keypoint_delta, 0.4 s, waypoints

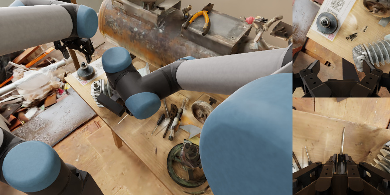R -68 643 445, 5 99 13, -81 -4 59, 15. L -268 539 616, 1 100 -1, 97 -1 -25, 85. Camera 729, -1 79 62, 100 1 0

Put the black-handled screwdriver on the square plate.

R578369481475499530496495513 L500500500504500499496500501
